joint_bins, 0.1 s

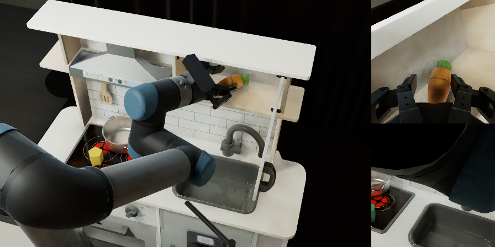R joints -201 -99 130 -194 -100 26, 529 -102 303, 82 -49 -30, -57 -73 -37, 50. Camera -445 -300 1140, 67 21 -71, 30 -95 0

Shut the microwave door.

128 126 129 129 128 128 149
